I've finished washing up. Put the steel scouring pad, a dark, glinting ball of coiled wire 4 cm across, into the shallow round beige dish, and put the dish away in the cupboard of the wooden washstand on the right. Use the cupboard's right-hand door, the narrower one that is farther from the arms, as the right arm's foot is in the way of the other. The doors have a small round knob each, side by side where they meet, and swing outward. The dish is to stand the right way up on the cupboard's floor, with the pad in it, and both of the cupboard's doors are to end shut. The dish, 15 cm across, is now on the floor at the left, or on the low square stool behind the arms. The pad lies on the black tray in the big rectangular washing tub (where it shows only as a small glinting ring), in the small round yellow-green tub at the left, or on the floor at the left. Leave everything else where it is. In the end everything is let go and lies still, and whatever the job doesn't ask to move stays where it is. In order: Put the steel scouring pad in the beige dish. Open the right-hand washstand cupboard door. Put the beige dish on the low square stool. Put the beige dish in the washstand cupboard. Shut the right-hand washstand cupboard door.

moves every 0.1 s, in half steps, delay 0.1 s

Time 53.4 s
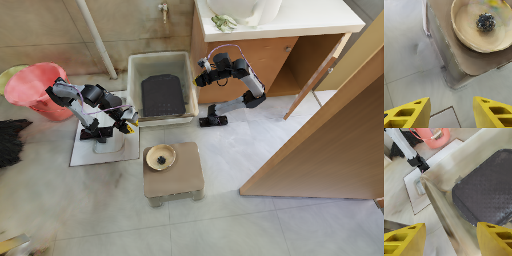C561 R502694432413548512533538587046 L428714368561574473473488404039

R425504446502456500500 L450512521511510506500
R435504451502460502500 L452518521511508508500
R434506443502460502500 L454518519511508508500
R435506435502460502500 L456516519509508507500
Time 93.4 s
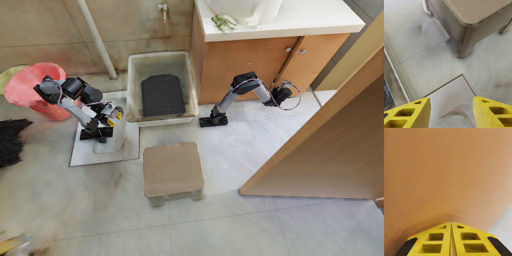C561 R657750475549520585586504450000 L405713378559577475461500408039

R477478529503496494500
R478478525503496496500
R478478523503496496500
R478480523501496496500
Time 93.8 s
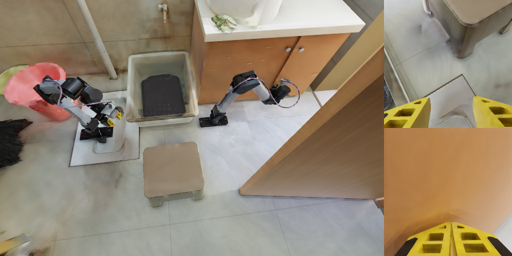C561 R657750479548520585587504450000 L405713378559577475461500408039

R478480525501494494500
R479480519501494494500
R480478513503496494500
R480480509503496496500
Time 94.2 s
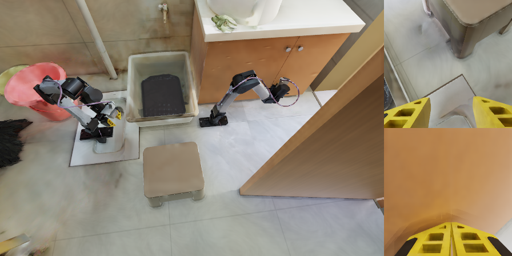C561 R656750482548520585587504450000 L405713378559577475461500408039

R480480511503496494500
R480480509501494494500
R480480509501494494500
R480480509501494496500
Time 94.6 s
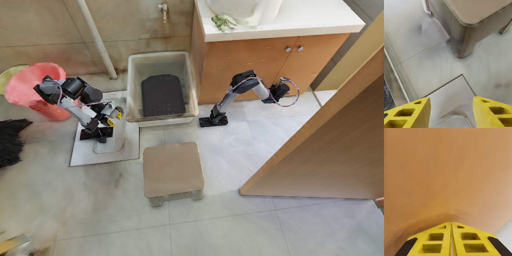C561 R656749482548520585586504450000 L405713378559577475461500408039

R482482509501494496500
R486488510500494498500
R490496511502494498500
R491500509502494500500
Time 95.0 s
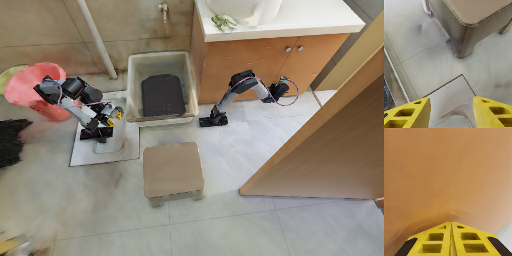C561 R655747481549519585586503450000 L405713378559577475461500408039

R493500509502494500500
R493500509500494500500
R493500509
R493500509
R493500509
R493500507
R493500507
R493500507
R493500507
R493498507
R493500507
R485488481502494500524
R475480454502494500524
R467472438502494500516
R476480448
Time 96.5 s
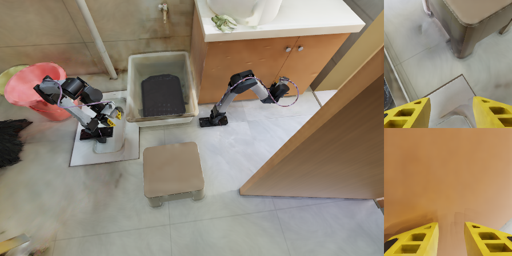C561 R652745479546518587588502453023 L405713378559577475461500408039

R494490436497506504524
R505506430497514508524
R510512425495516509513
R513512427495520509500
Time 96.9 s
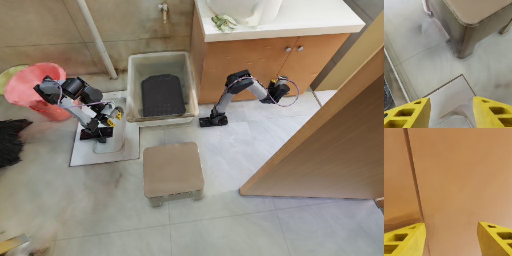C561 R646739477539514591592501461047 L405713378559577475461500408039

R519514430495522509500
R522516435495522509500
R522518437495522509500
R524518437495524509500
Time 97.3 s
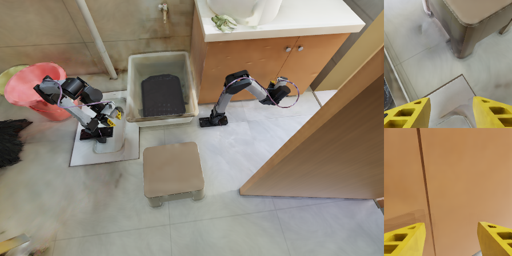C561 R645737473537514592593501462047 L405713378559577475461500408039

R524514437495524507500
R524514439495524507500
R525516443495524507500
R528520448493524509500
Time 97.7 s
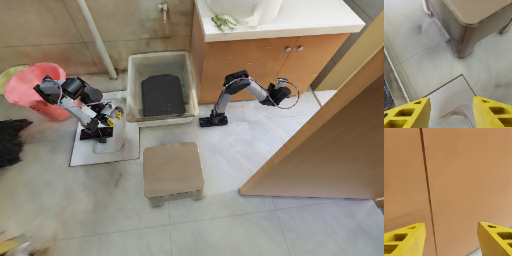C561 R644736470537514592593501463047 L405713378559577475461500408039

R530522452493524509500
R530522452493526509500
R532518452495526507500
R532516452495526505500
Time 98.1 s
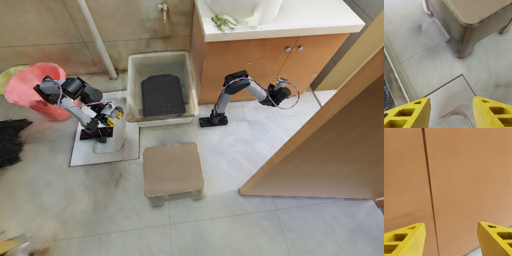C561 R643737470537515592593502463047 L405713378559577475461500408039

R531516458495524505500
R524516473495520505500
R516514486495514505500
R509512493497508504500
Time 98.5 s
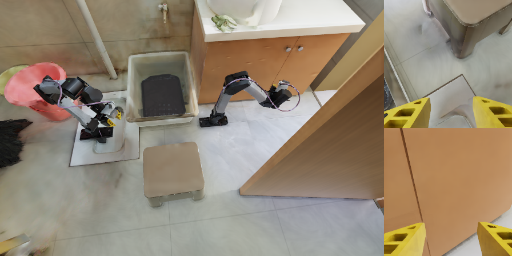C561 R646738465543517589590502456047 L405713378559577475461500408039

R505508495
R502504498
hold
hold
